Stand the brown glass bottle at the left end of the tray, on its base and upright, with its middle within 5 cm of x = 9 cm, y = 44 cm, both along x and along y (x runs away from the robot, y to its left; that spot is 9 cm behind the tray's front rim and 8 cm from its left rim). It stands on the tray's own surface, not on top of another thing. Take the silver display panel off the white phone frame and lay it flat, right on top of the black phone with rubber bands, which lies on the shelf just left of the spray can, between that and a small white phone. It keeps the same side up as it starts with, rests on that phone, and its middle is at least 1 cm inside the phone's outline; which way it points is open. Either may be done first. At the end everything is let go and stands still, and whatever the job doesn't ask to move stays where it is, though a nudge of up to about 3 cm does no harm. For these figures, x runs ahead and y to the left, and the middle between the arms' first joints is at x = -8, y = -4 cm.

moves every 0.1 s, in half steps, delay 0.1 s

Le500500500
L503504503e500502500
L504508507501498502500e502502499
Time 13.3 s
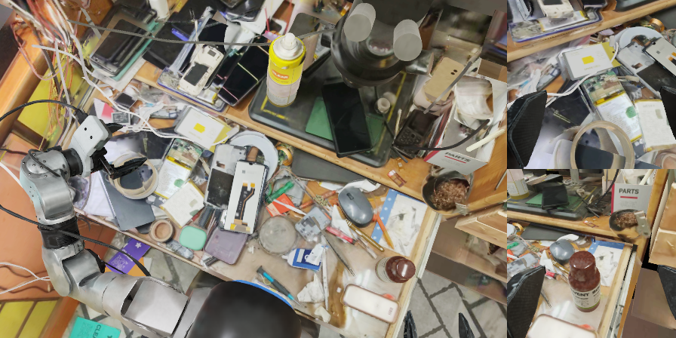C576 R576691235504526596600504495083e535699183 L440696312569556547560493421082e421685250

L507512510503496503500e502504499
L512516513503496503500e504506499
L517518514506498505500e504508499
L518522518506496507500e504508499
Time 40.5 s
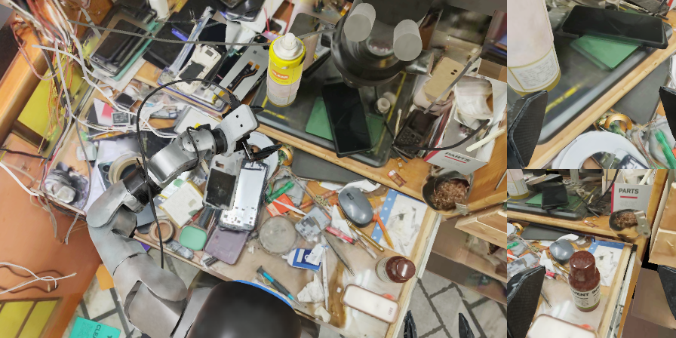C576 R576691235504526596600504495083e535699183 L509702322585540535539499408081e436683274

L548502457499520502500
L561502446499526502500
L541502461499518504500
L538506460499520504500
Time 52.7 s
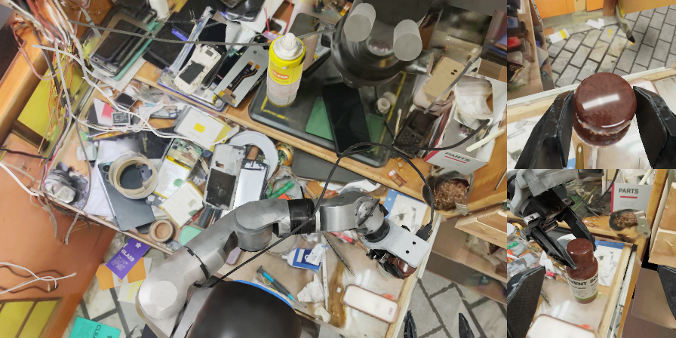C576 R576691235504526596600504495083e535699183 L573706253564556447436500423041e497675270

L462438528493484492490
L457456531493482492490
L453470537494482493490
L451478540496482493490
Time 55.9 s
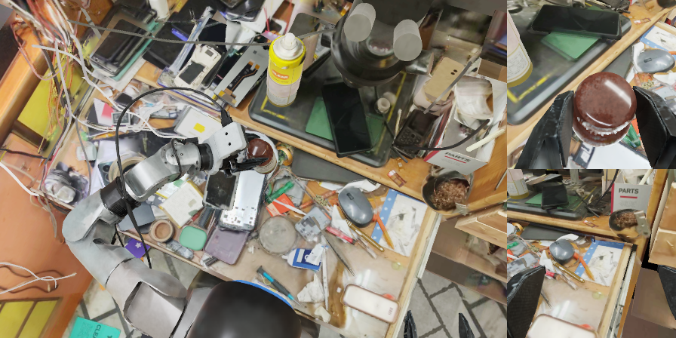C576 R576691235504526596600504495083e535699183 L502695310586543527531498405041e427677267

L423478527505474496490
L449472524507482494490
L448472522507482494490
L438472525507480494490
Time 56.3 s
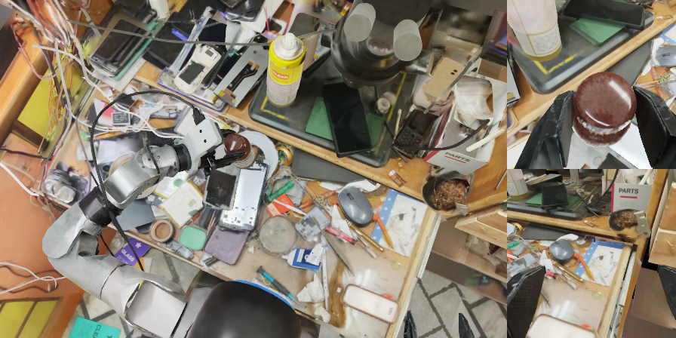C576 R576691235504526596600504495083e535699183 L491695313582543537542498409041e422674261

L419478528505474496490
L443470527509480495490
L441468526509480495490
L433476522507478496490
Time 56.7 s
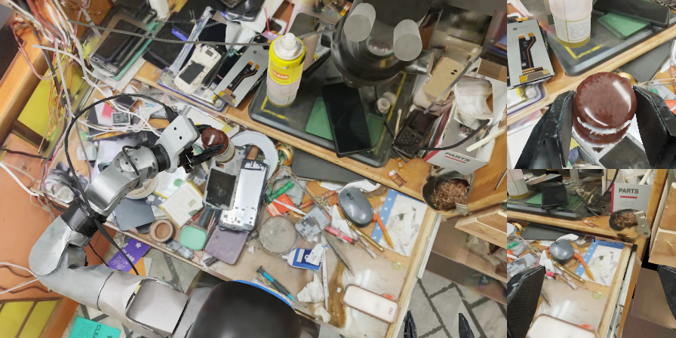C576 R576691235504526596600504495083e535699183 L480694315577542548553498415041e418672255

L414482521504474499490
L437482519506482500490
L436480517505482503490
L429484513502480501490
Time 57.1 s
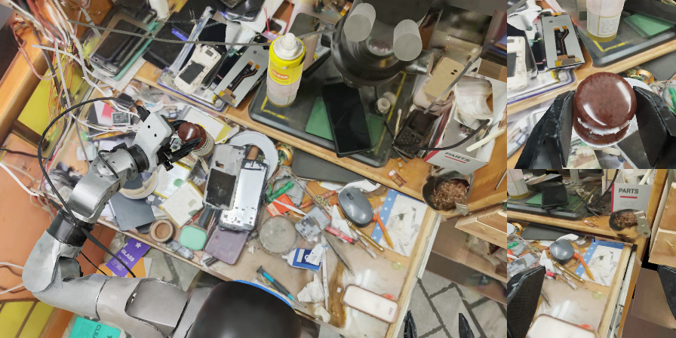C576 R576691235504526596600504495083e535699183 L469693318572541556563497422041e416673250

L410488512501474502490
L433486512502480501490
L433486507503480503490
L427488501501480504490
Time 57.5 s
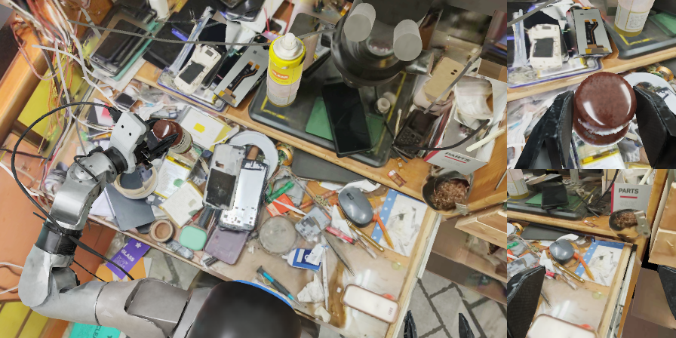C576 R576691235504526596600504495083e535699183 L457691319564542565572497431041e415673244

L408492500499476504490
L432490503501482502490
L433490499501482502490
L425492493499482502490
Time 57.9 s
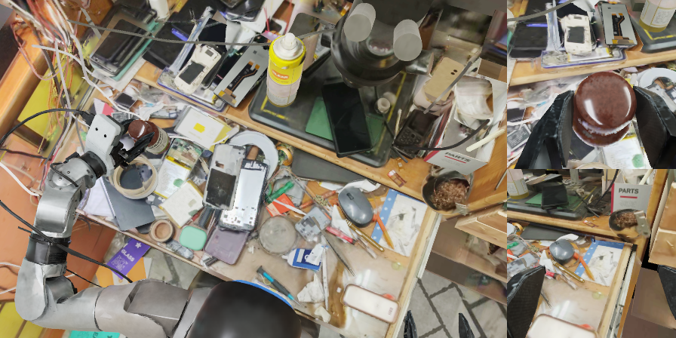C576 R576691235504526596600504495083e535699183 L445690318556543571580497439041e414673240

L409492489497476505490
L434490495499484504490
L435490492499484504490
L425492487497482505490
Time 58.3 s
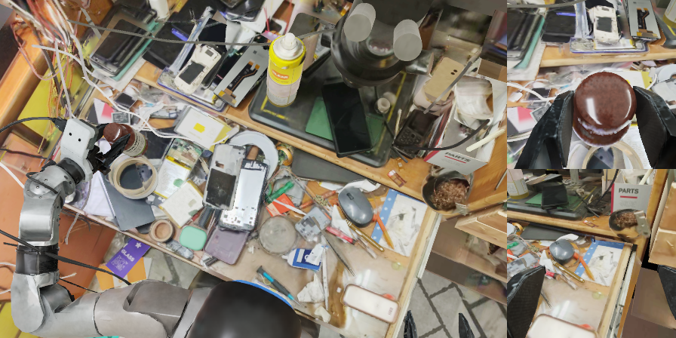C576 R576691235504526596600504495083e535699183 L433690317548544576585497448041e414672236

L409492483495478506490
L434492488497484505490
L433490486499484504490
L426492482497482503490
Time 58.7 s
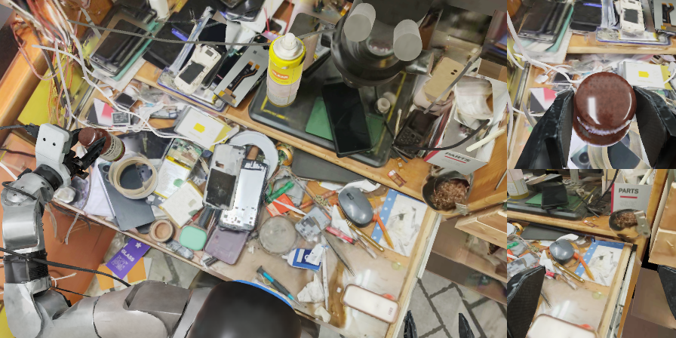C576 R576691235504526596600504495083e535699183 L422689315539546579590497457041e414671233

L410492479495478506490
L431492485497484505490
L433494484497484505490
L426494482497482505490
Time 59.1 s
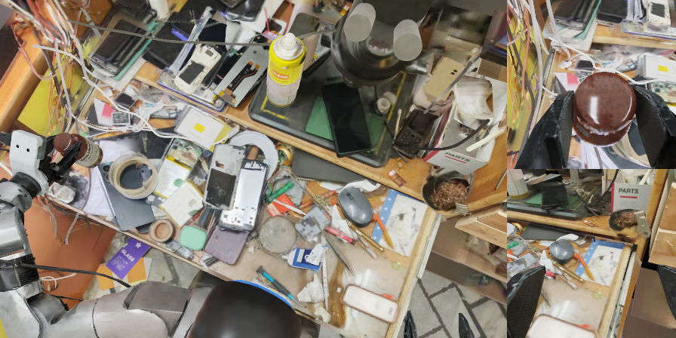C576 R576691235504526596600504495083e535699183 L410689312531549582594497466041e414670232

L415496479495480506490
L435494484495486506490
L451508490496490507490
L462522492493490506490
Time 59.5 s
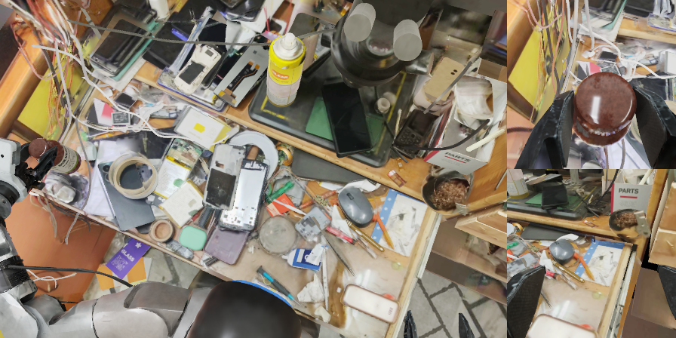C576 R576691235504526596600504495083e535699183 L399689309522551583597497476041e413668232

L467530495493492506490
L469530493492492507490
L474522495493494506490
L482512495495496506490
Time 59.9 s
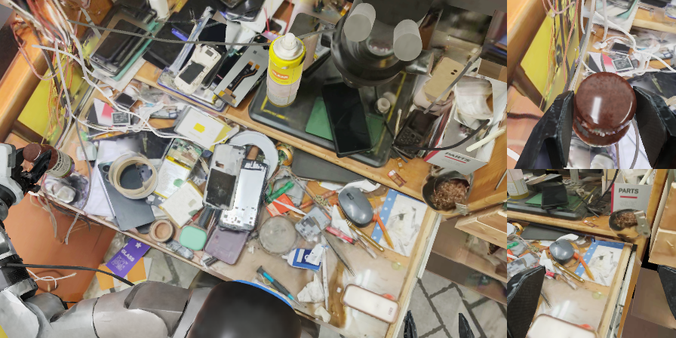C576 R576691235504526596600504495083e535699183 L395693308519553583598497480041e413669233

L487510498497498505490
L489510499497498505490
L487516498495496506490
L486516496495496506490
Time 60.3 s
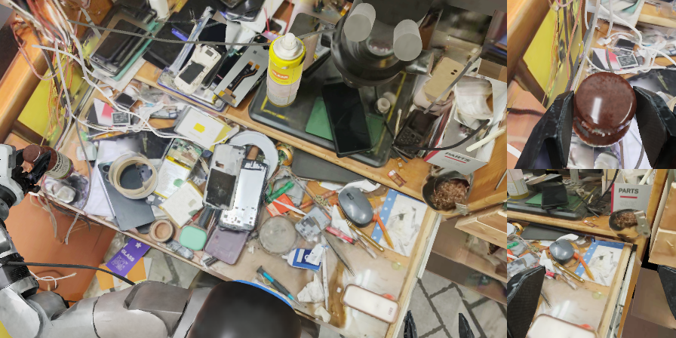C576 R576691235504526596600504495083e535699183 L393696308517554583598497482041e414670233

L488516495495498506490
L488510495495498506490
L490506495
L491500497
